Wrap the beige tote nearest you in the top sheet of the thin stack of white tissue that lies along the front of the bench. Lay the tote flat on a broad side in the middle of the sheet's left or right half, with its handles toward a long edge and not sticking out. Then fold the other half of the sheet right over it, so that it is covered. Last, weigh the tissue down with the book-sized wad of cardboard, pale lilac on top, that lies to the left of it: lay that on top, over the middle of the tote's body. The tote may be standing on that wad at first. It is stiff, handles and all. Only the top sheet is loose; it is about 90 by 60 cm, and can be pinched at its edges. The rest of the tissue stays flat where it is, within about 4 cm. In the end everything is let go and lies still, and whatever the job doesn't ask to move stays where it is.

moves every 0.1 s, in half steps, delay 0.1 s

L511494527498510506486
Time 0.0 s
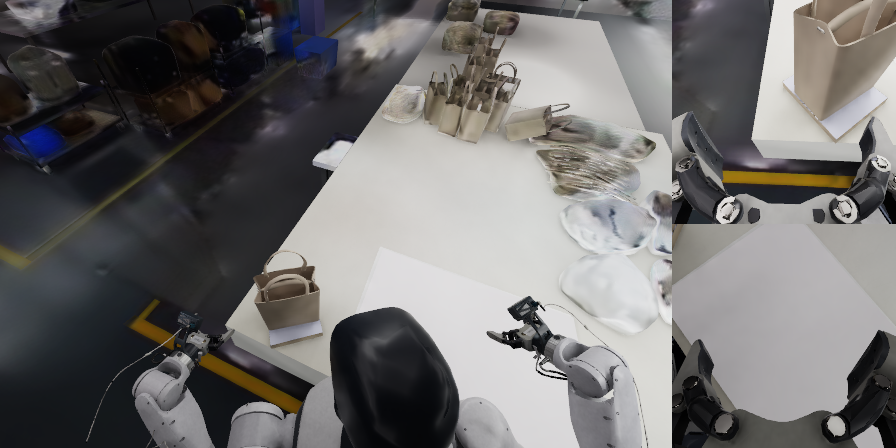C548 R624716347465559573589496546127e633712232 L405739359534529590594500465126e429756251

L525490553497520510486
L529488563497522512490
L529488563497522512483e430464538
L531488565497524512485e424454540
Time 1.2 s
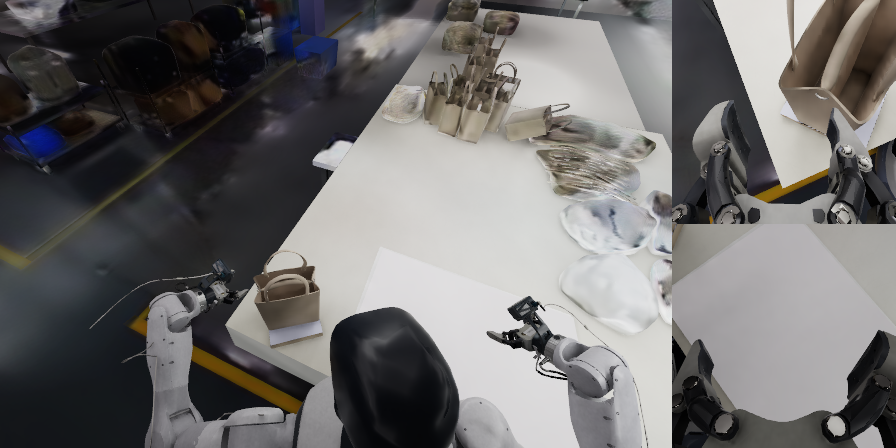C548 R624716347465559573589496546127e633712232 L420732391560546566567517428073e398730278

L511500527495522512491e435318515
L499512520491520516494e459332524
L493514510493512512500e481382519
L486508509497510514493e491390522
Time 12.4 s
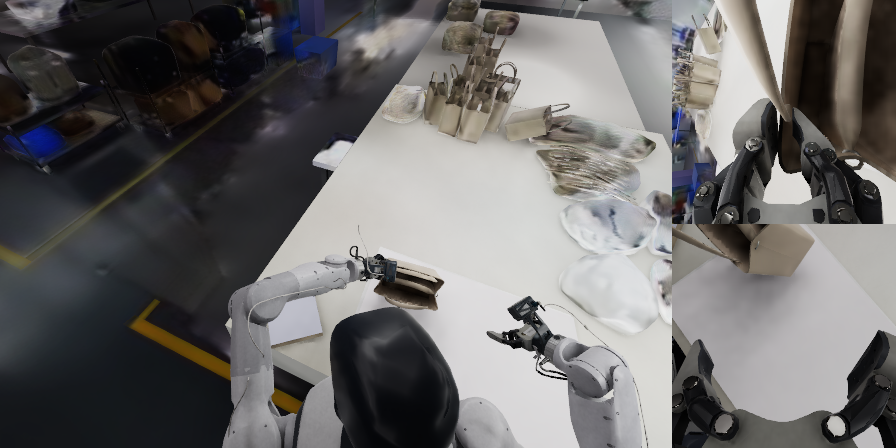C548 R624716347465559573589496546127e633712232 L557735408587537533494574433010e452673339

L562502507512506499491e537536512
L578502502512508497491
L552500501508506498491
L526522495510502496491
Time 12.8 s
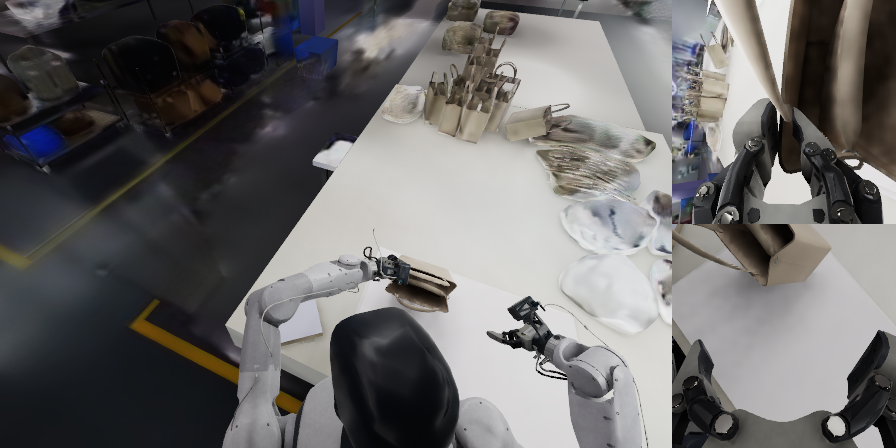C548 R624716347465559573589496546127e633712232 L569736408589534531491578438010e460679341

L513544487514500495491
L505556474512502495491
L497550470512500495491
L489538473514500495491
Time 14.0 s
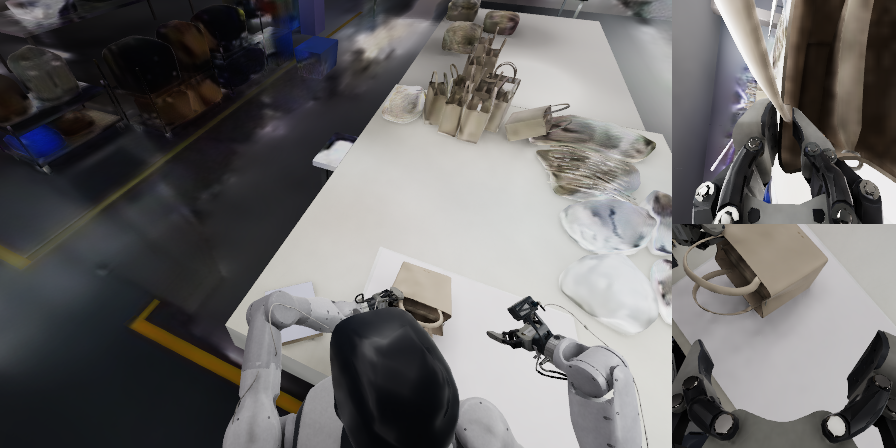C548 R624716347465559573589496546127e633712232 L565756390592505538505597475010e458694343

L486538467514500493491
L489534477512500493491
L491534474518500493491e498552492
L489540473516500495491e483566489
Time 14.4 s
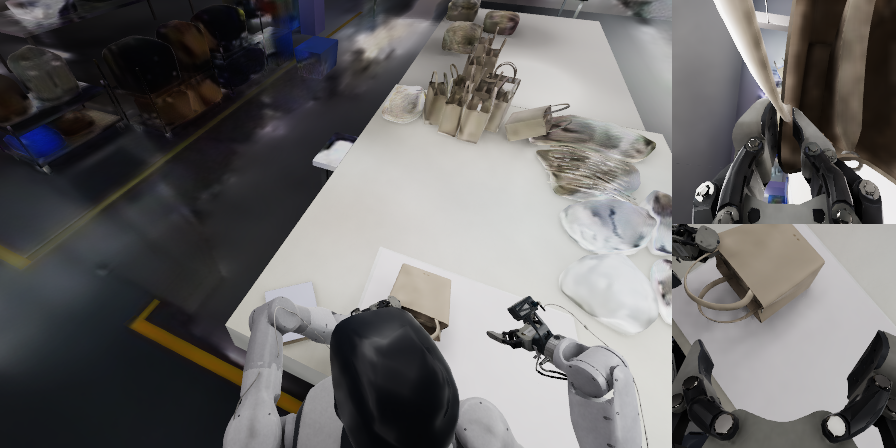C548 R624716347465559573589496546127e633712232 L562762384592495538511599488010e457703342

L491528482508498496491
L493522488506498496491
L495520488508498496491e483546487
L494518490506498496491e479546485
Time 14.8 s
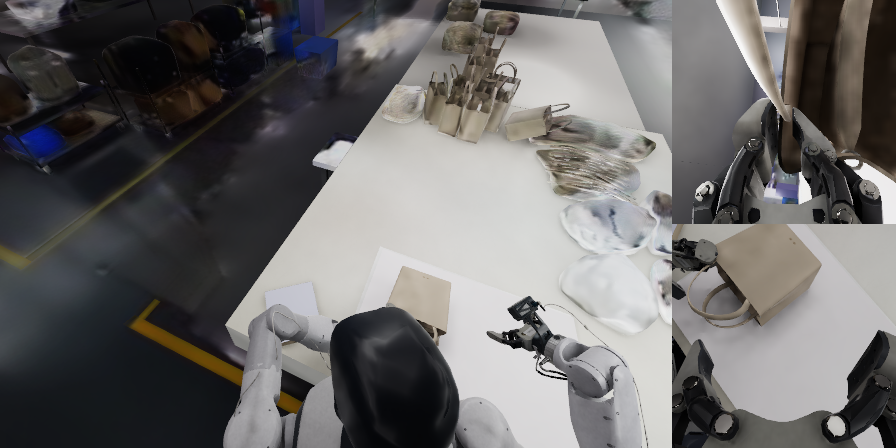C548 R624716347465559573589496546127e633712232 L561767380592489537513599497010e455712340

L496514494504498496491
L496512494504498498491
L496512494504498498491
L496512494504500498491e481540483
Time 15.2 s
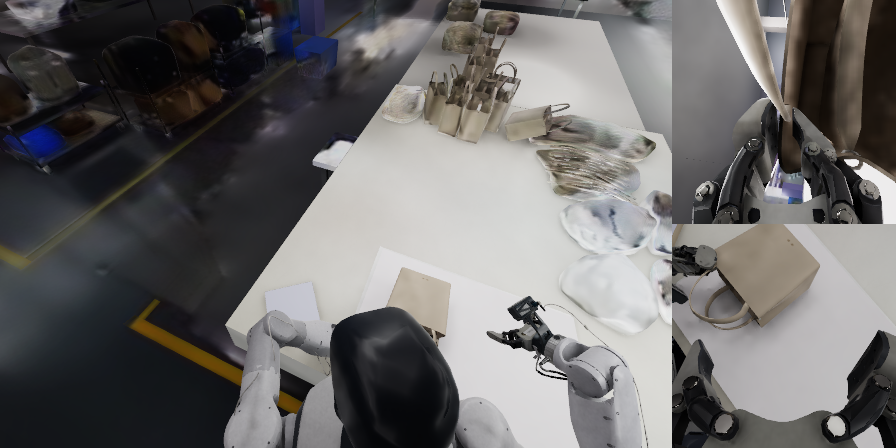C548 R624716347465559573589496546127e633712232 L560769378592486537515599500010e453719338

L496512494504500498491e477544479
L496508496
L498504498
hold
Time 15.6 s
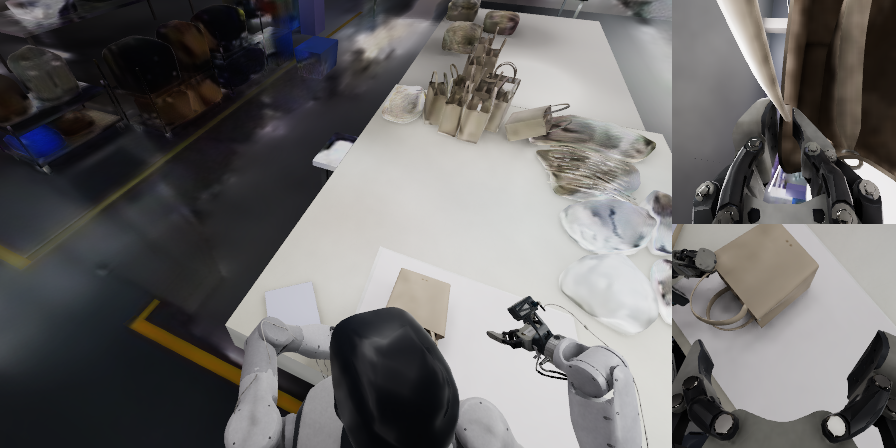C548 R624716347465559573589496546127e633712232 L560771377592484536516599503010e450724336

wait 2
L500502498500500500521
L500502500500500500521
L500502500500500500517
hold
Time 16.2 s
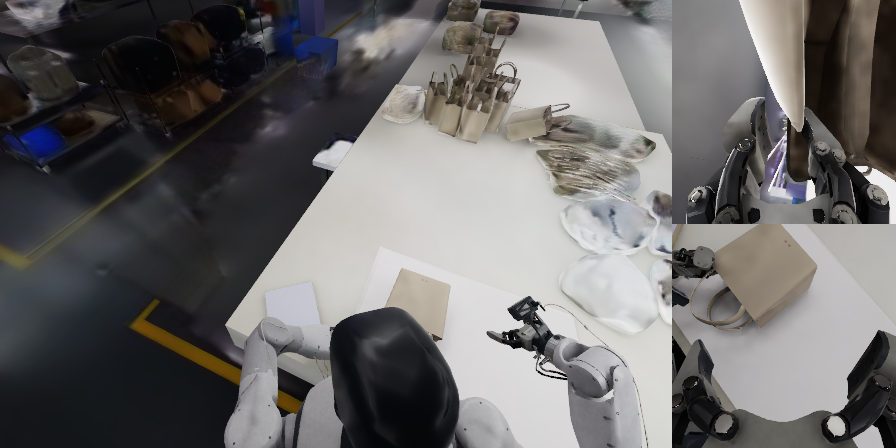C548 R624716347465559573589496546127e633712232 L560771377592484536517599503029e450725336

hold
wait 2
L473502487
L445504477
L429508474e423514476
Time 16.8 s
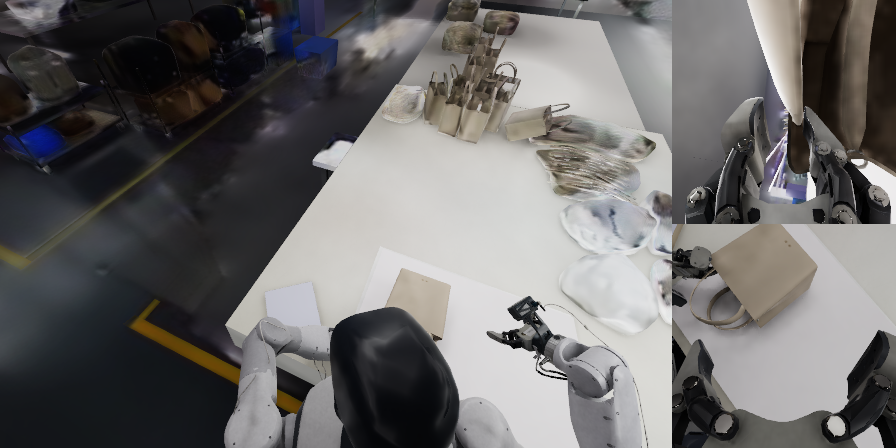C548 R624716347465559573589496546127e633712232 L556771376592483536517599503030e447725335

L453506482e436524471
L448500499494490494500
L438492499492486492500
L440498499492486496500e436518459
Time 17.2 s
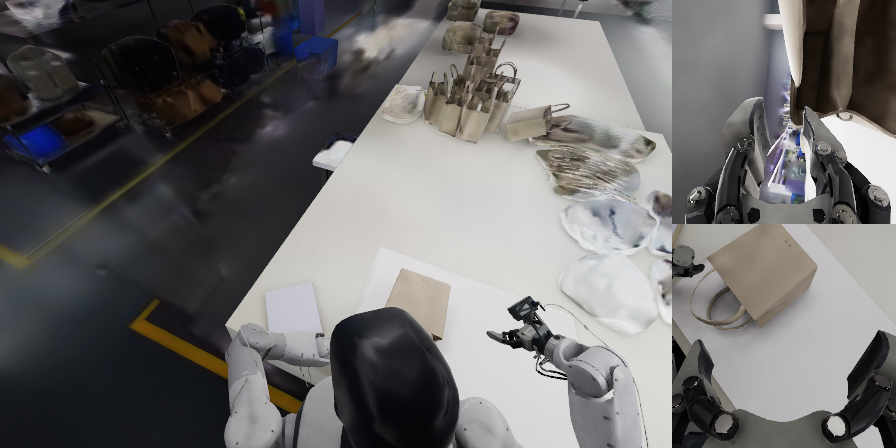C548 R624716347465559573589496546127e633712232 L545772373590483539518598502030e435727330

L452494508486480495507e442530453
L451486528479470489507
L453482530479468487508
L453484528479470489500e464522458
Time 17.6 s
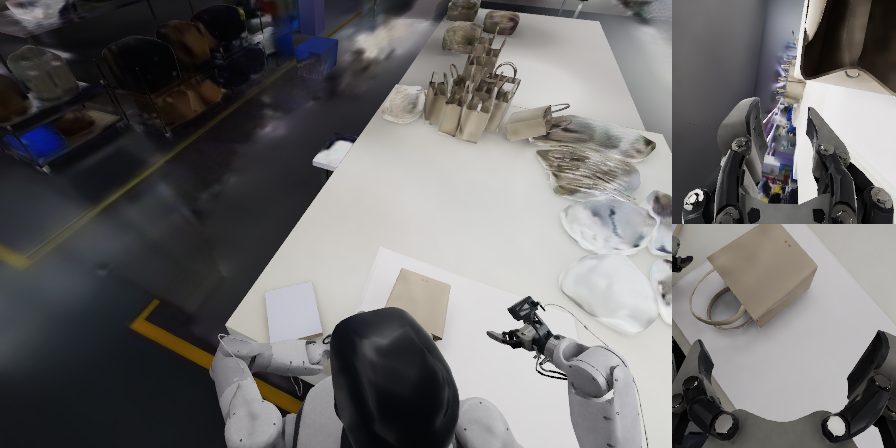C548 R624716347465559573589496546127e633712232 L534771376582484556523597494037e425730323

L455486526477470489506e464528452
L450484533477468487500
L453482528479468487506
L453484528479468489505
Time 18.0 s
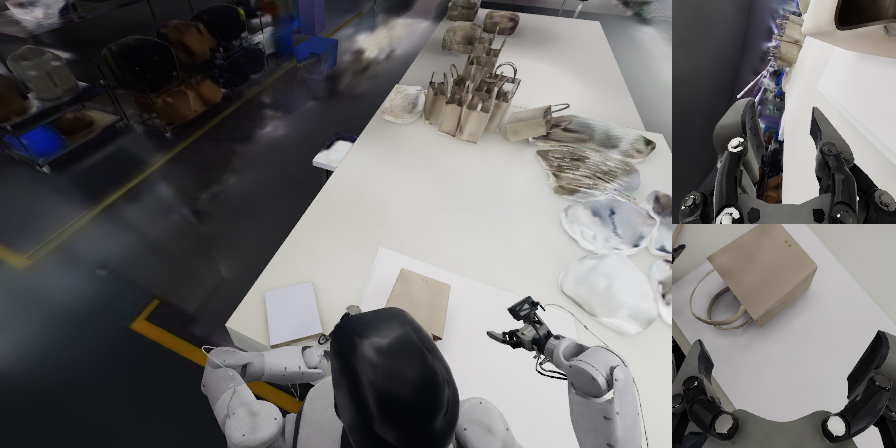C548 R624716347465559573589496546127e633712232 L524769382566489575533593485044e419734316

L455486526479470489507e484520467
L455486528479470489500e486524463
L451488530479468487506
L454488532479470487500
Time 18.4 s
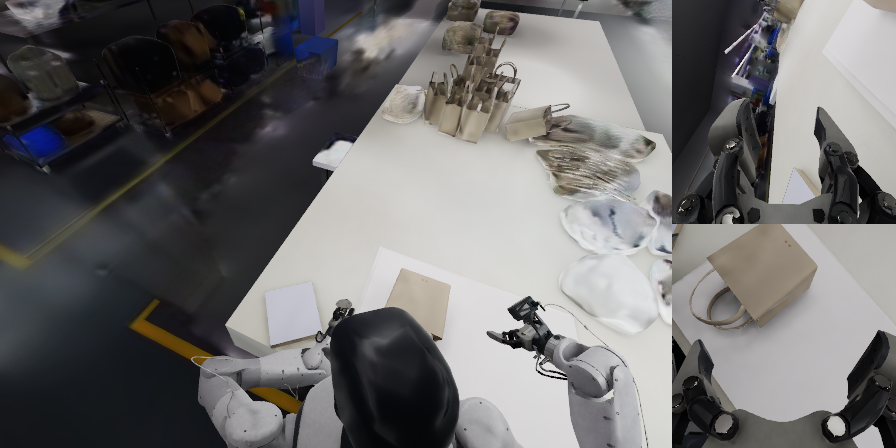C548 R624716347465559573589496546127e633712232 L515767388547497588543588480052e416736311

L454494534479470489505
L454496534479468489500e507518488
L458500534479470489505e513524487
L458502536479470487500
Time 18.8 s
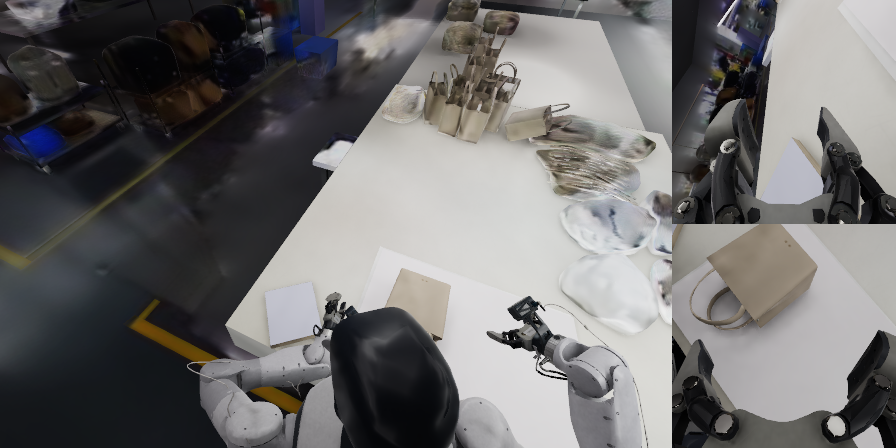C548 R624716347465559573589496546127e633712232 L505767395526509596555581478057e417739310

L456506540481468489500
L458508540481468489500
L458512540479468489505
L458512544481470489505
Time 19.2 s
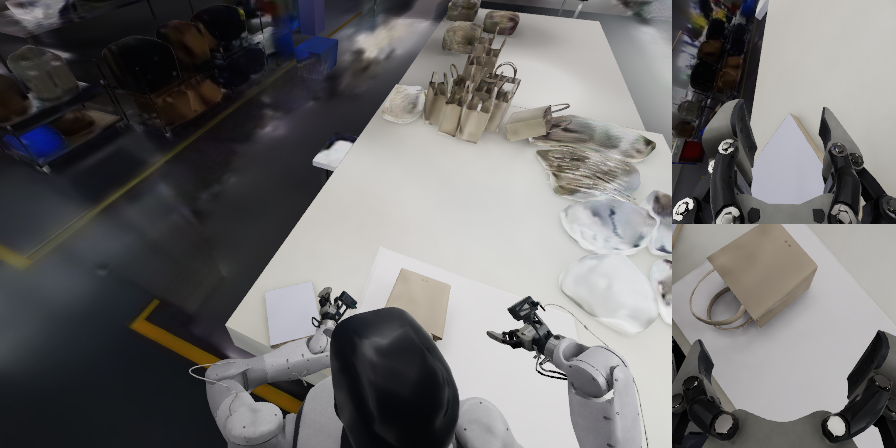C548 R624716347465559573589496546127e633712232 L496770402505523597566572479060e422741310

L460514546481470489500e536518508
L458518546482468491500e541520510
L458524542479466489500
L458526544479468489500
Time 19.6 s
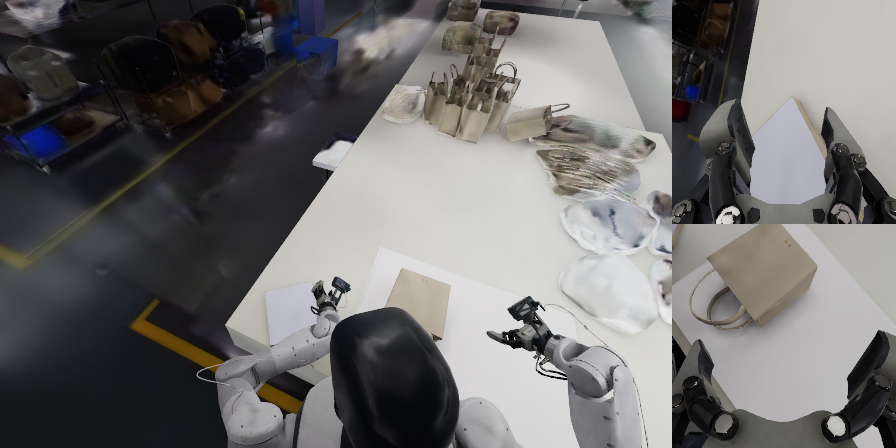C548 R624716347465559573589496546127e633712232 L488775410486538592575564485064e429744313

L462518544482470491505
L464514538486474493505
L474510531488480493500e533502512
L483506517494488496500e520506505
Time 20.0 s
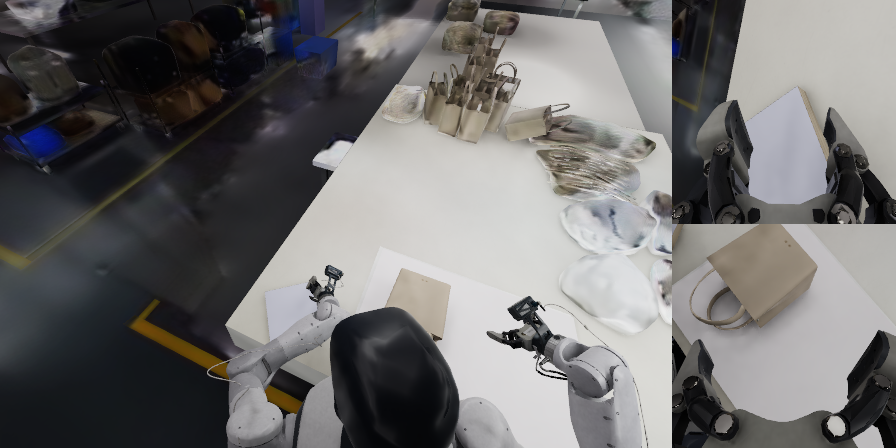C548 R624716347465559573589496546127e633712232 L481779417472550582581558492068e436744318

L487506513494490496500
L485510513494490496500
L485504517494490496500
L489504513496492498500
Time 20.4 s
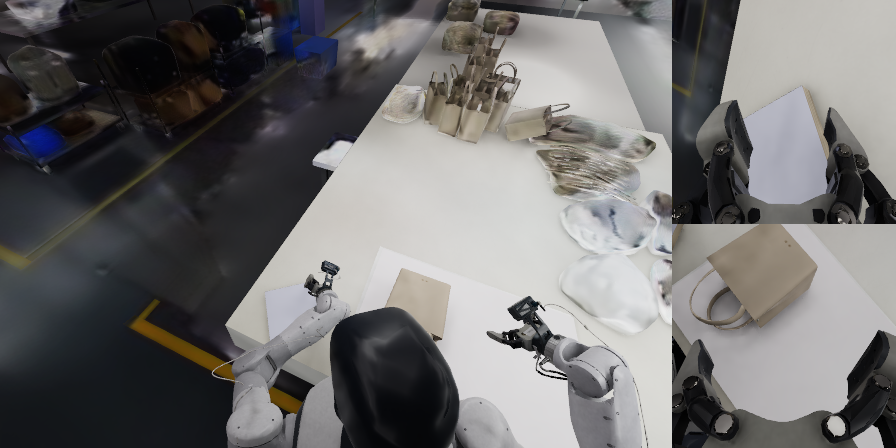C548 R624716347465559573589496546127e633712232 L478782420468555577583555495069e440744319

L491502512496494498500
L491502510496494498500
L489500511496492498500
L491502510496492498500
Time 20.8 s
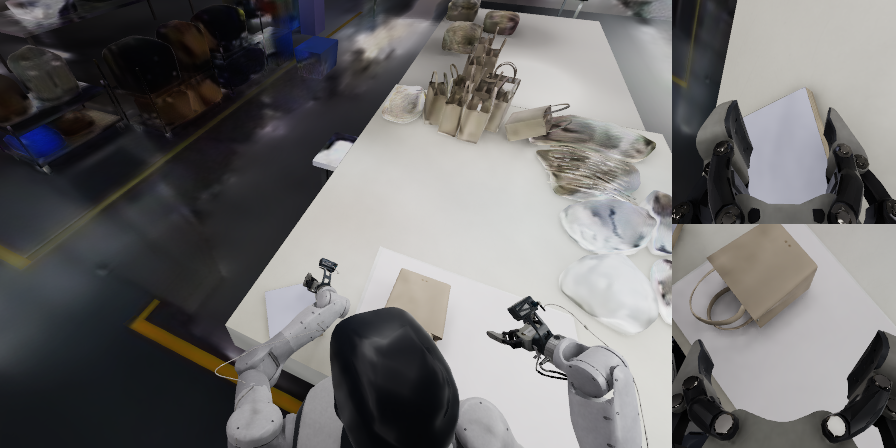C548 R624716347465559573589496546127e633712232 L477783422465558574584554497069e442743321

L492500508
L496498504
hold
hold
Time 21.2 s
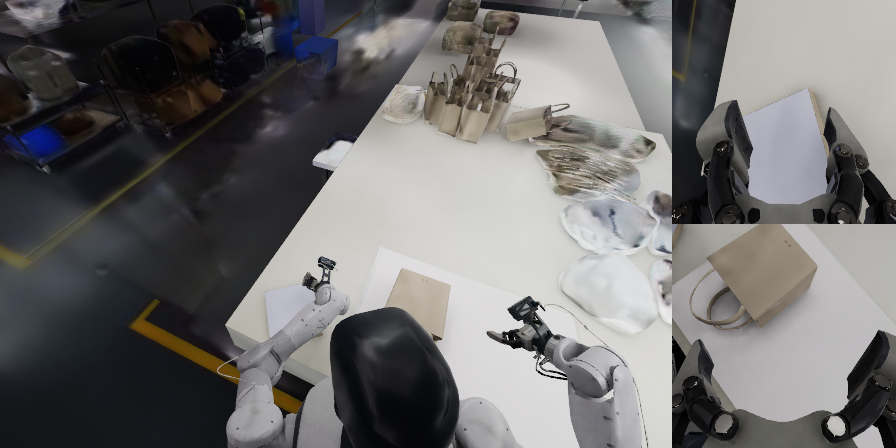C548 R624716347465559573589496546127e634712232 L476783423464559572585553499069e443743322

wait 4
R504500502e502500502
R516502509500504504500e504498506
R535506520500506510500e511496511
R554514529499510514500e517494519
R570524537497514516500e521492525
R584536544497518518500e523490529
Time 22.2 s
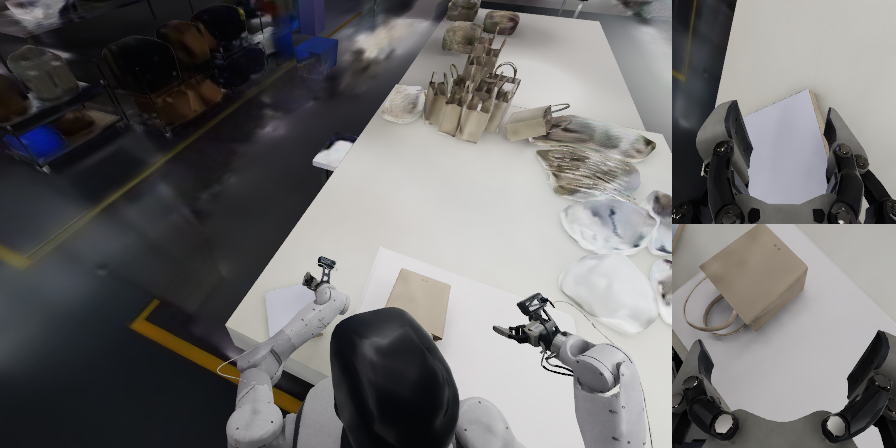C548 R632717352465557575591502541127e636711235 L476783423464559572585553499069e443743322

R600554545493520518500e526490535
R612572542491522518500e528490541
R622590538489526517500e528490545
R630610528483528515500e526492547
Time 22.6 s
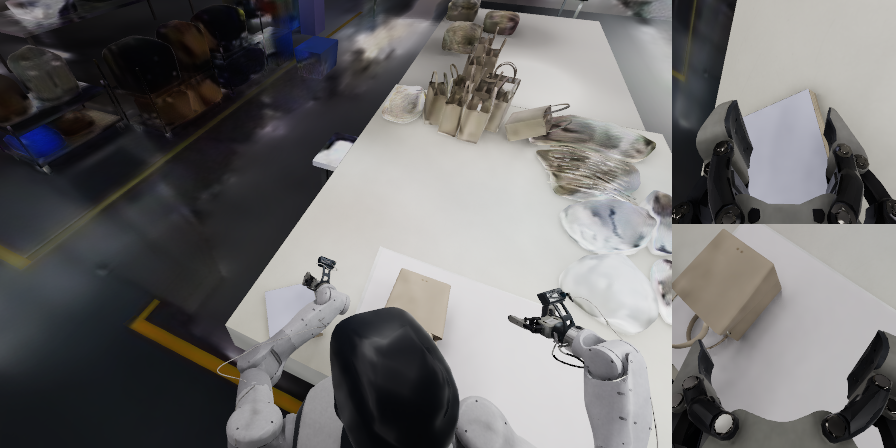C548 R653728361470556577595515527127e641709242 L476783423464559572585553499069e443743322

R633626515481530511500e527492551
R634638501478532505500e525494553
R633644483474530501500e523496553
R632644465472528497500e521496557
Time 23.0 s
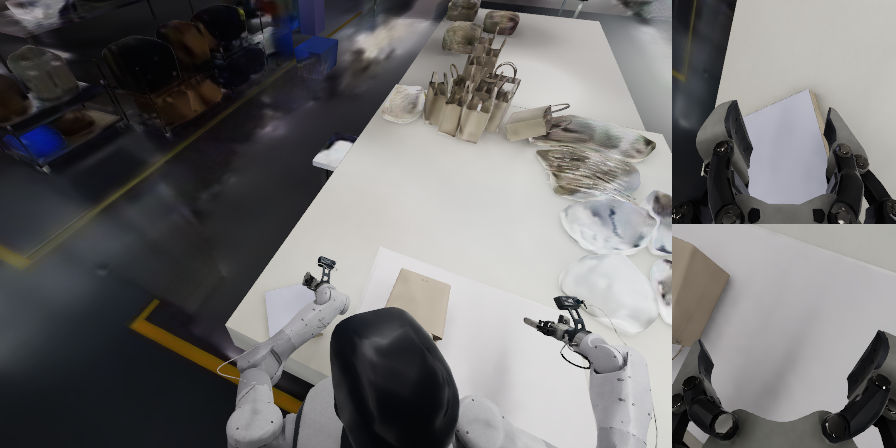C548 R679753363482564575597522504127e646708251 L476783423464559572585553499069e443743322

R630636450472528493500e517498555
R623626434471526487500e515500551
R616608426471522483500e512502549
R608590421471518483500e510504548
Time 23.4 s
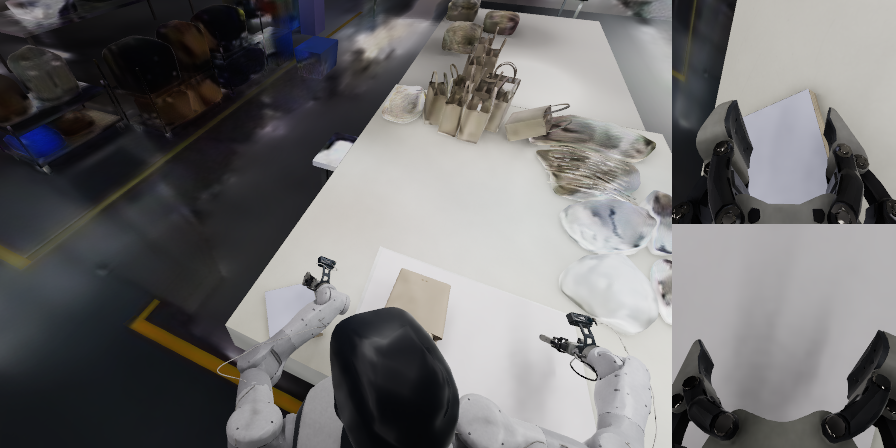C548 R705779353500578563597514482127e649708262 L476783423464559572585553499069e443743322

R598570423475516483500e508504544
R588552426477514481500e506504538
R575536432479510483500e504504532
R559522447483506485500e503504528
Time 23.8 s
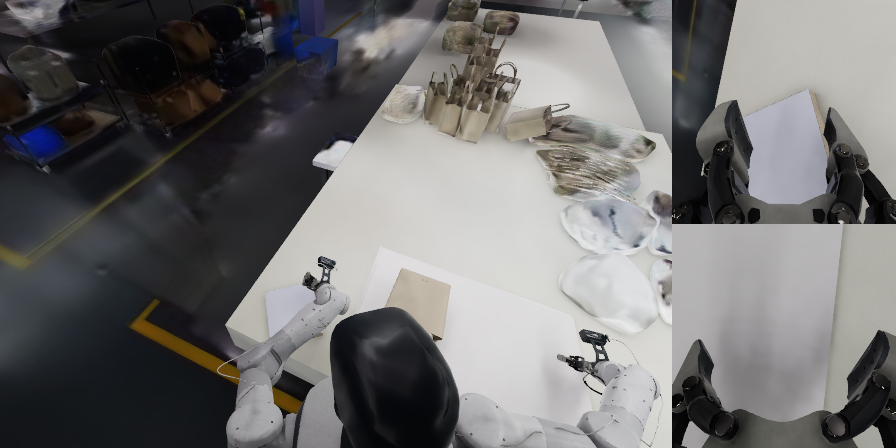C548 R724791339516586549596499471127e650708270 L476783423464559572585553499069e443743322

R544512462487504489500e501504520
R525506477492502494500e501502512
R510502492e500502506
hold
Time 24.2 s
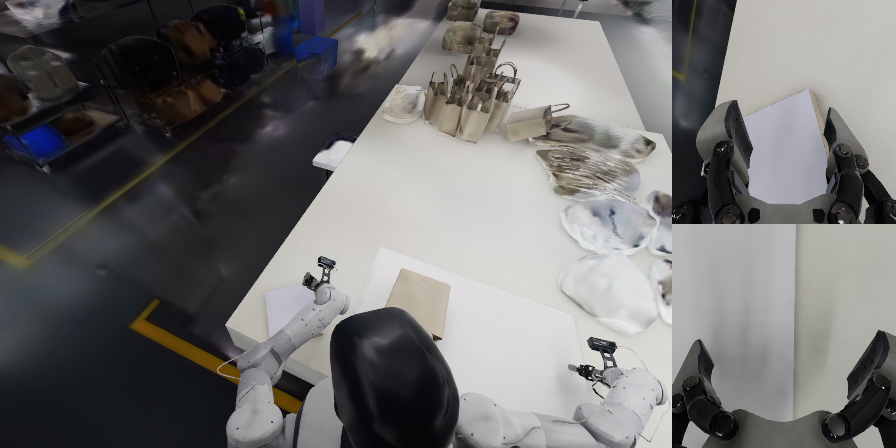C548 R731794332523588541594490469127e651709274 L476783423464559572585553499069e443743322

hold
hold
hold
R500508502500500500460
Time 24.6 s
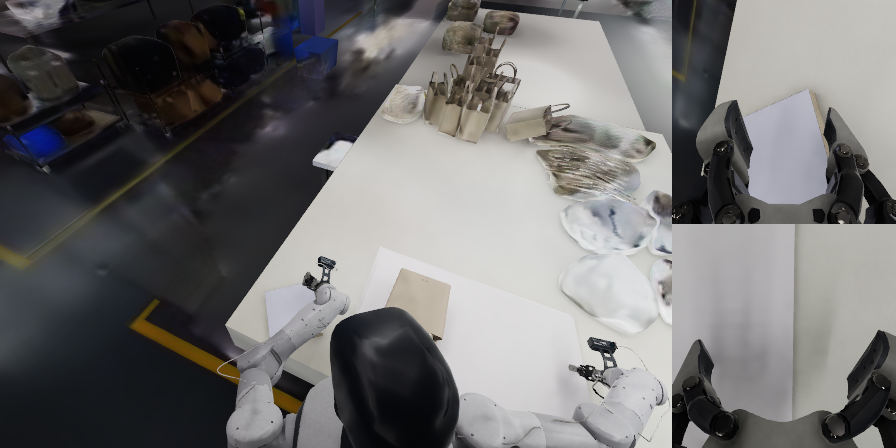C548 R732794332523588541594490469127e651709274 L476783423464559572585553499069e443743322

R500516500500500500460
R500520500500500500460
R502520496498500500463
R500518496498500500476
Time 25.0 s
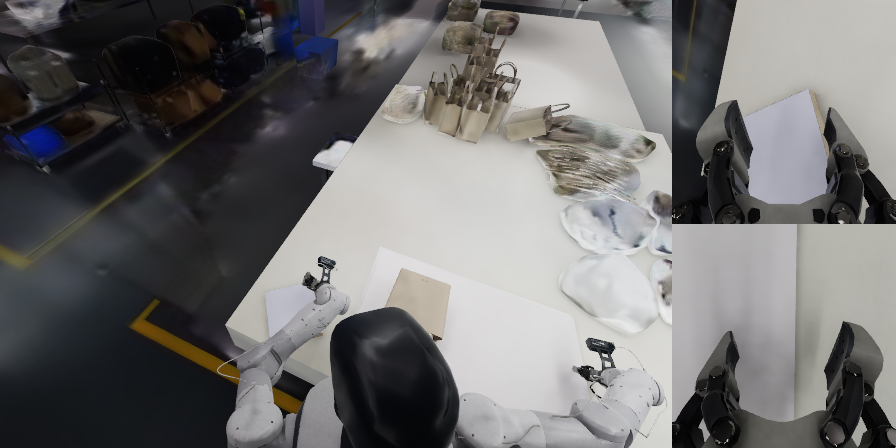C548 R732797332523588542594490469078e651710276 L476783423464559572585553499069e443743322

R500516496498500498488
R500516496
R500516498
R500512498
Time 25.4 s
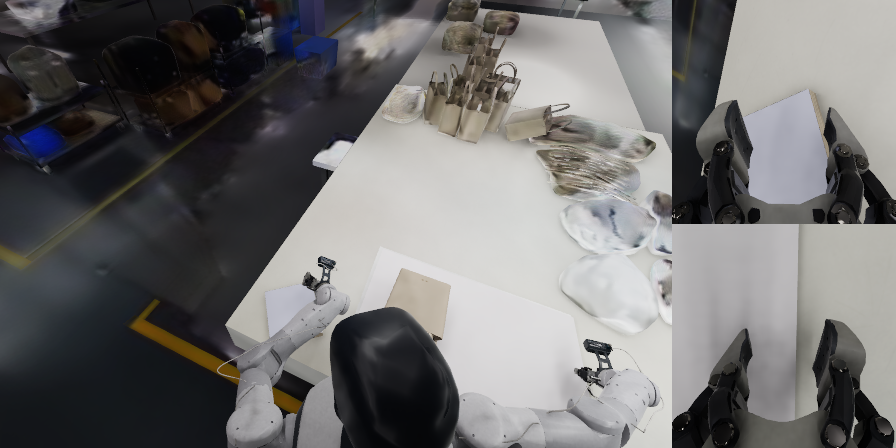C548 R731799332523588542594490469060e651710278 L476783423464559572585553499069e443743322

R502510496
R500510498500500500491
R500510498500500500491
R500510496498500500494
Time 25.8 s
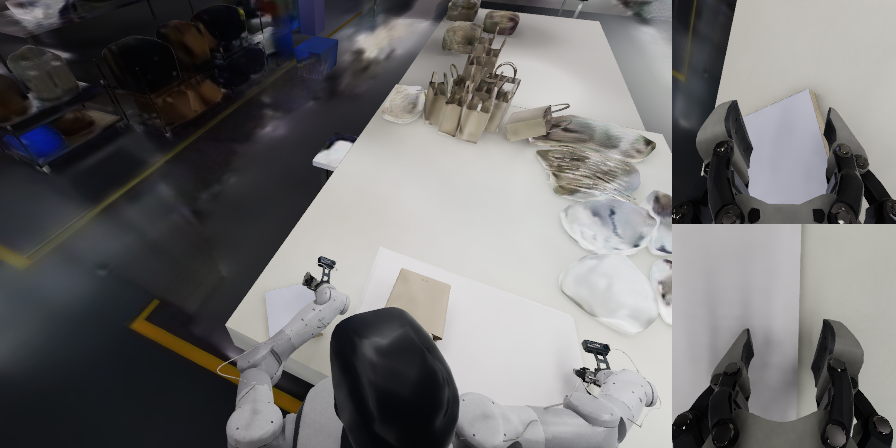C548 R731801333523588542594490469054e651711280 L476783423464559572585553499069e443743322

R500510496
R500510498
R502510496
R502508496
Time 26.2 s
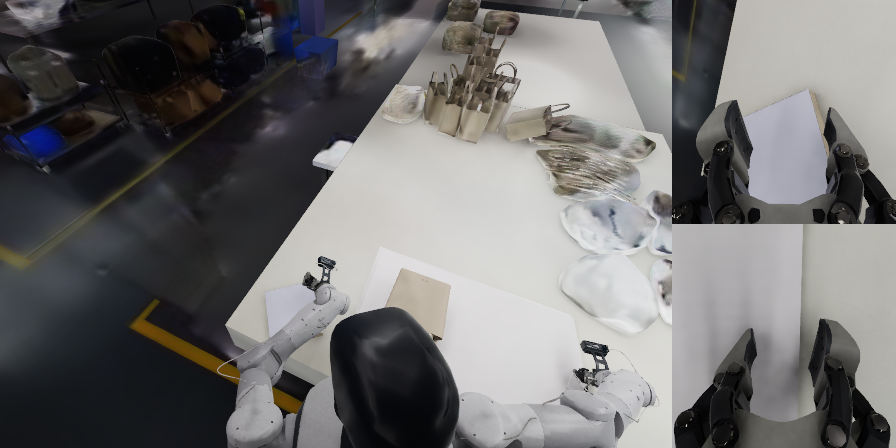C548 R731803333523588541594490469051e651711282 L476783423464559572585553499069e443743322

R502508496
R500510496
R500512494
R498512494498500500460
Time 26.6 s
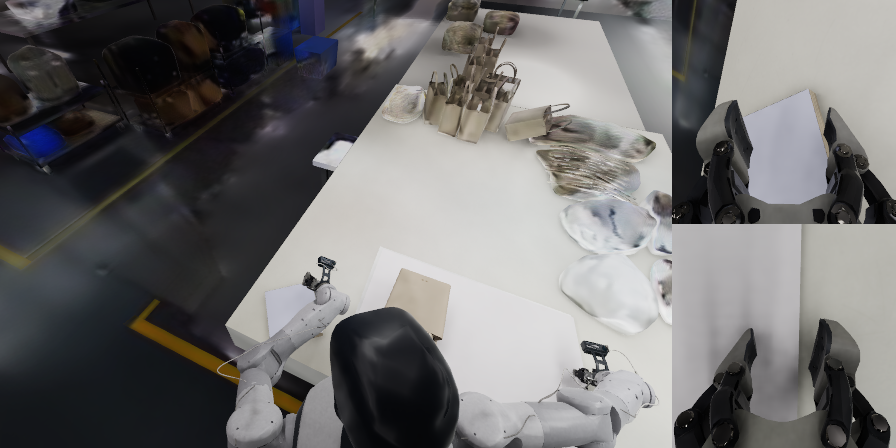C548 R732804333524587543594490468051e650712284 L476783423464559572585553499069e443743322

R496512494496498500460
R496508490494498500460
R497506488494500500479
R494504496498500502492
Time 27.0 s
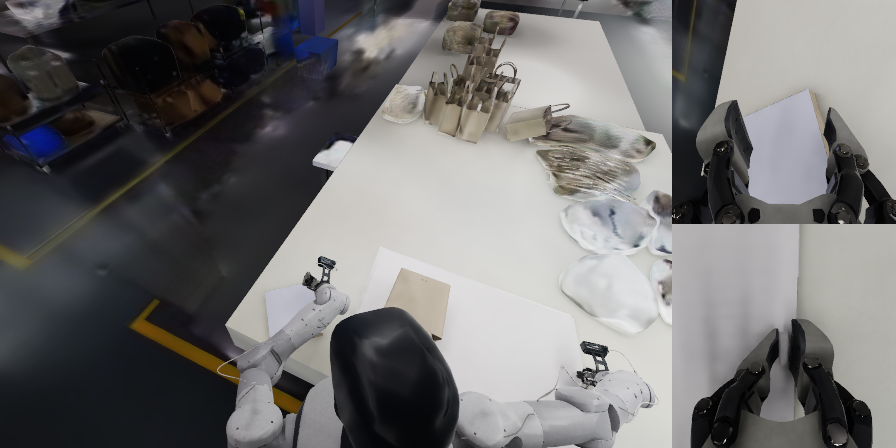C548 R732804332524588542594489469009e650712284 L476783423464559572585553499069e443743322

R496504498500500500492
R496504498500500500492
R496504498e498502506
R496504498e498504510
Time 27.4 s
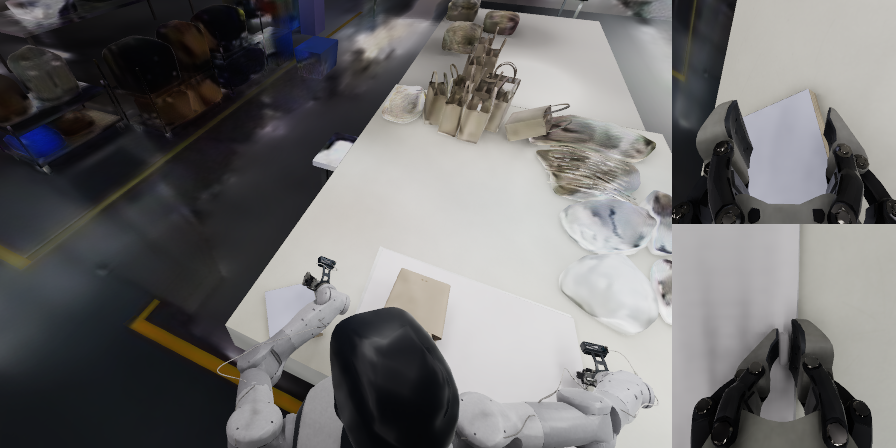C548 R732804332524588542594489469009e650712283 L476783423464559572585553499069e443743322

R496504498
R496504498
R496502500e498504508
R496502500e498504508
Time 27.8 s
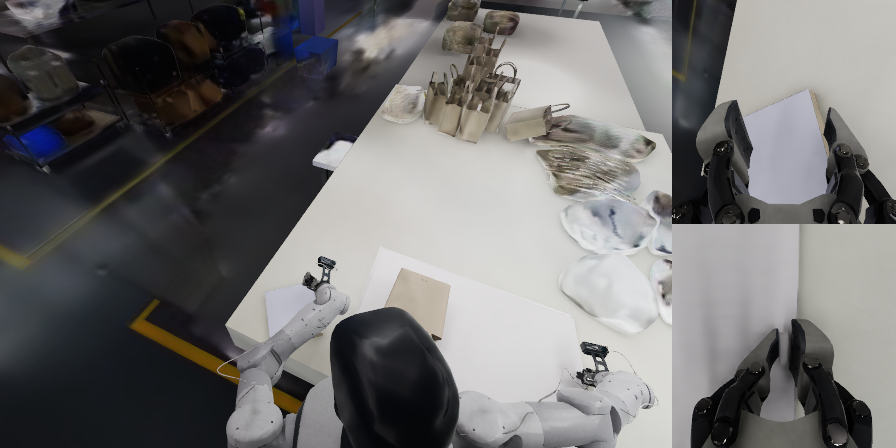C548 R732804332524588542594489468009e650711283 L476783423464559572585553499069e443743322

R496502500e498506510
R498502500e498506508
Re498508508
hold
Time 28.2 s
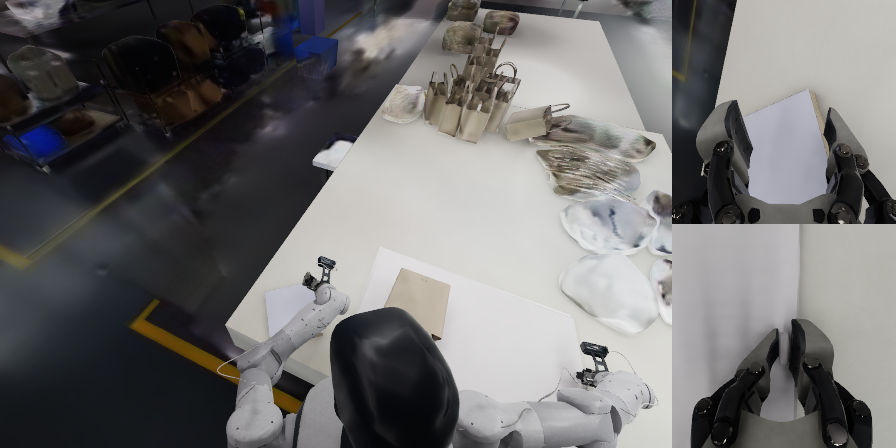C548 R732804332524588542594489468009e650711283 L476783423464559572585553499069e443743322

hold
R496490500
R496478500498500498492
R498468506
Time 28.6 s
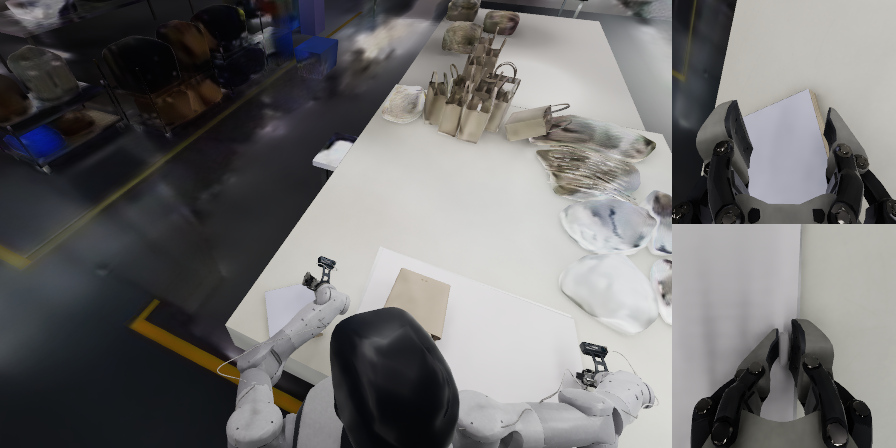C548 R731804331524589540594489469009e651710282 L476783423464559572585553499069e443743322

R501460514504500496492
R503470514
R501468514
R500464510502502496492
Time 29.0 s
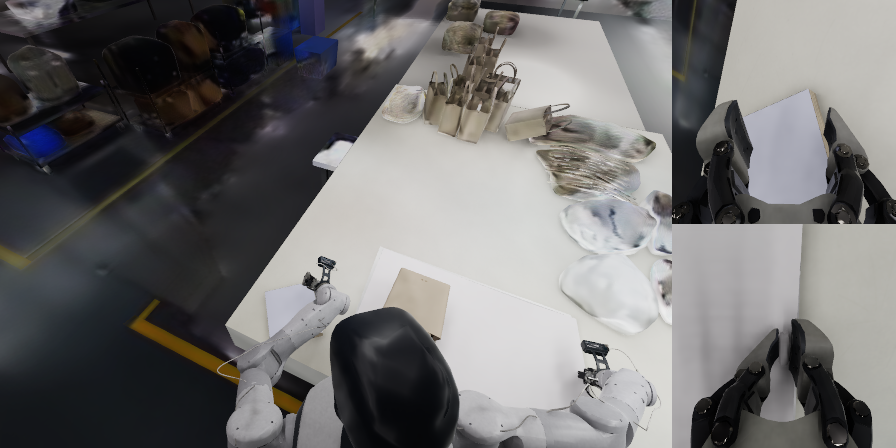C548 R730800331525589539594487470009e651707276 L476783423464559572585553499069e443743322

R502458510502502494492
R503458512
R505468512
R506478510
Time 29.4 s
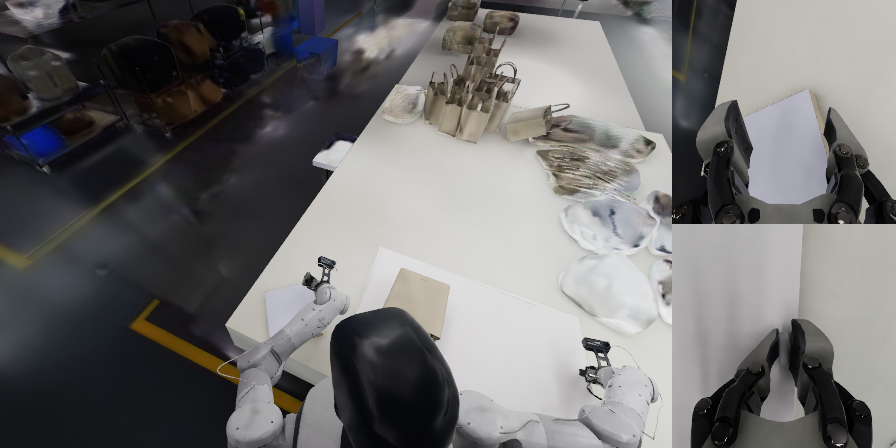C548 R729795331526589538594485469009e651704272 L476783423464559572585553499069e443743322

R506484508
R508486508
R508488508
R508488508
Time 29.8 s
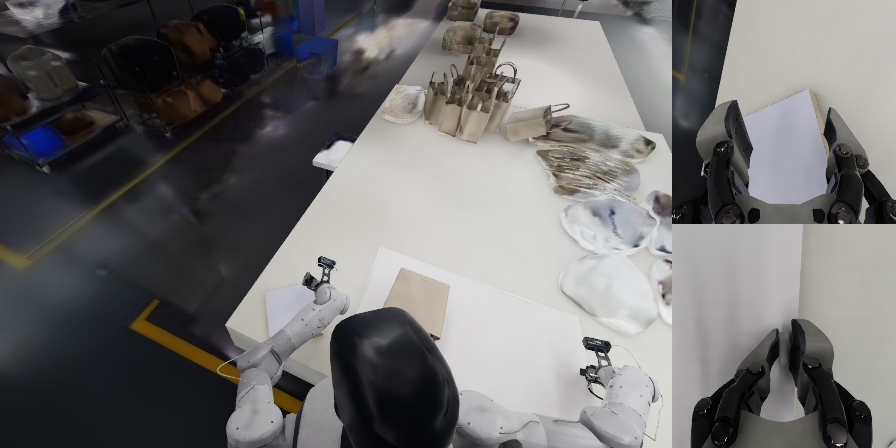C548 R729794332526588539594485469009e651704271 L476783423464559572585553499069e443743322

R506490504
R504494502
R504496500
R504498498
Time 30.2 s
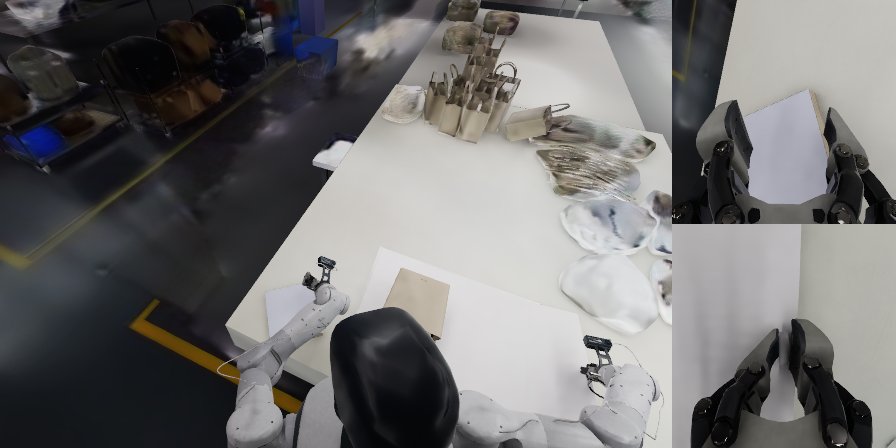C548 R730793333527588539594485469009e651704271 L476783423464559572585553499069e443743322

hold
hold
hold
hold
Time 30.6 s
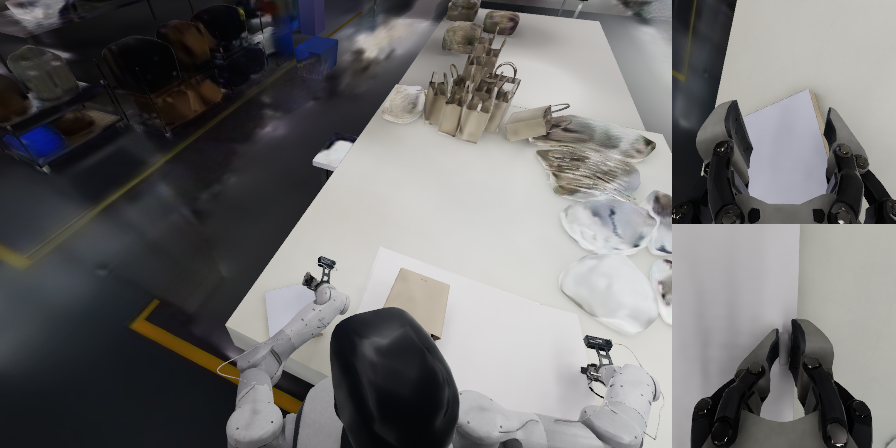C548 R730793333527588539594485469009e651704271 L476783423464559572585553499069e443743322

hold
hold
hold
hold
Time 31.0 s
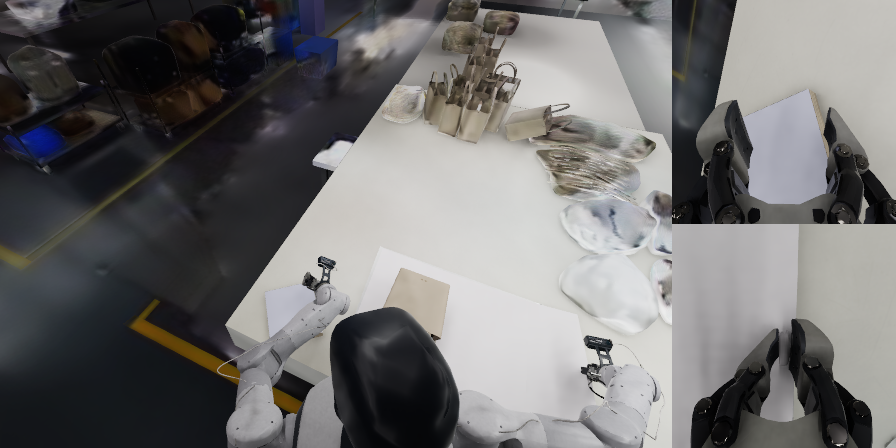C548 R730792332527588539594485469009e651704271 L476783423464559572585553499069e443743322

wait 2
R500498500e500496496
R498492498500502498492e500490490
R494484496498506496492e497480480
R490472497496506494492e495470474
R486458501496506490492e493460470
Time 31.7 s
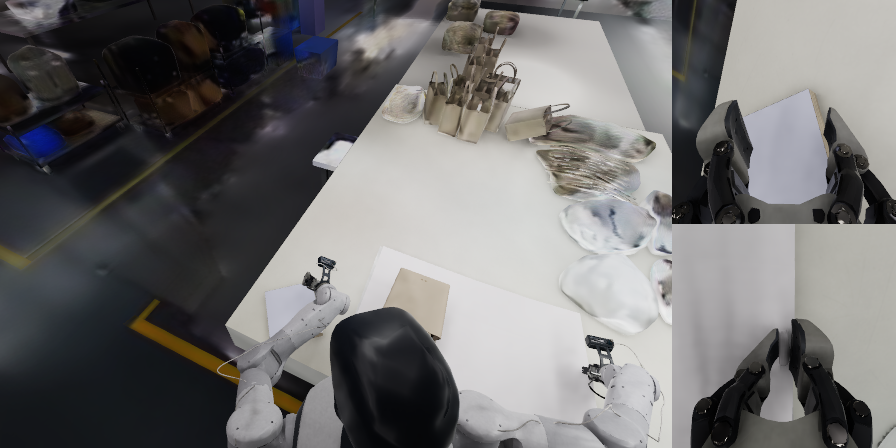C548 R730790332530587538592482466009e650701269 L476783423464559572585553499069e443743322

R482442505495508486492e490450466
R475426511495508484492e486440469
R465410520493504482492e483432473
R455400530493502480491e477426479
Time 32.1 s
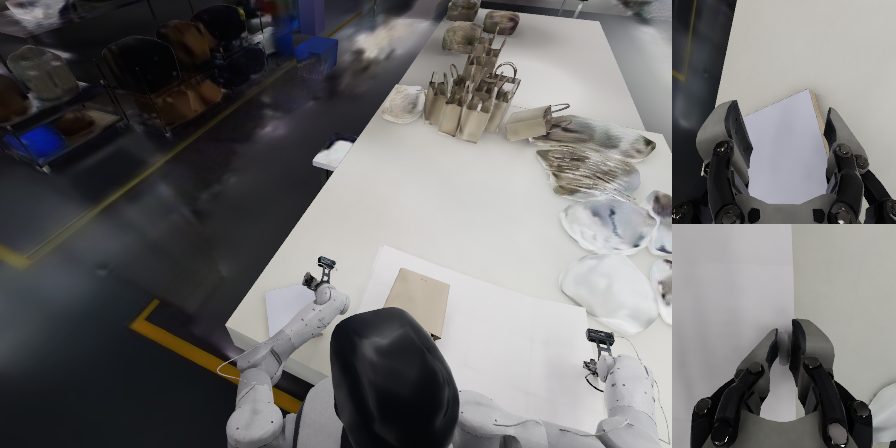C548 R727777332542585532588472461010e648690263 L476783423464559572585553499069e443743322

R442394539493500476491e473420487
R428396546491496474491e470418495
R416402548489492475491e466420504
R408414547489490475491e465426512
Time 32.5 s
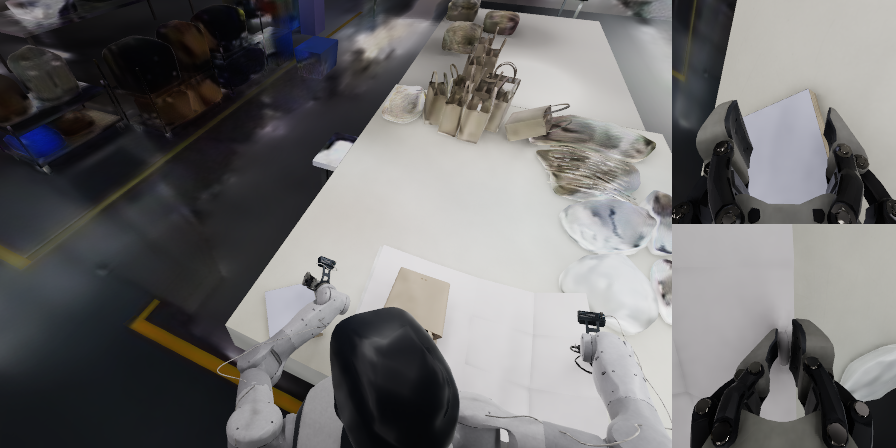C548 R716756339556578527581455462010e642675260 L476783423464559572585553499069e443743322

R406430541489488477491e465432516
R410448535487488481491e469442520
R419462528489490483492e473454519
R437476519491490488492e479466517
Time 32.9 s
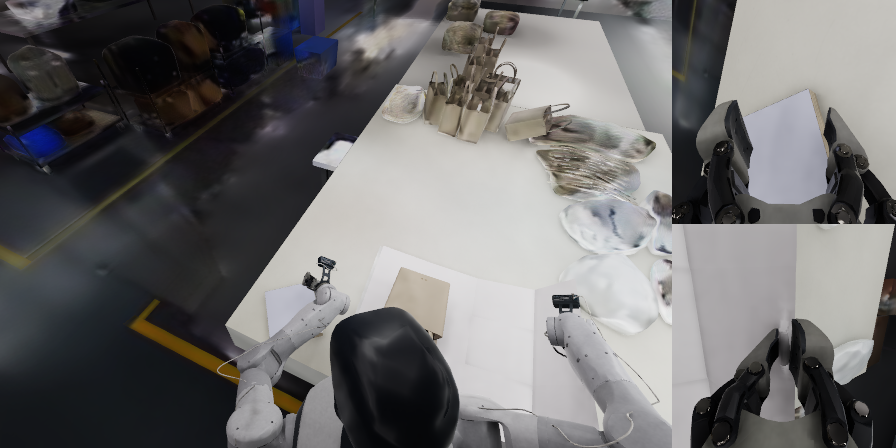C548 R699742346567570525574440470009e636663263 L476783423464559572585553499069e443743322

R458490510494494494492e487480511
R482498501e496492506
R492504500
R496504498
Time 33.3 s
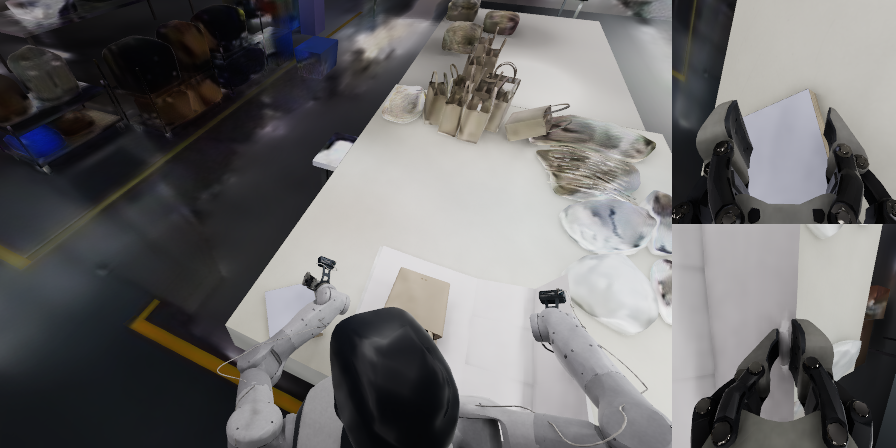C548 R693739348569568525572436474009e633659265 L476783423464559572585553499069e443743322

R496504498
R498504498
R498504498
R498504498
R498504498
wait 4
R496500502e498498500
R492500502500500504492e496496502
R482498507502500508492e492490502
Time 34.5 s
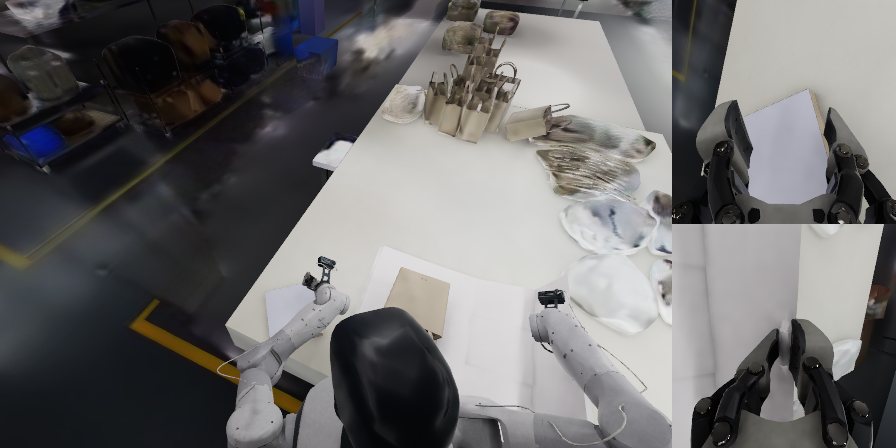C548 R692740348568569525573436475009e633658265 L476783423464559572585553499069e443743322

R476492509504500510492e488486503
R469488516507500512492e484482503
R459488520507502516492e482480505
R449486525509502518492e478476507
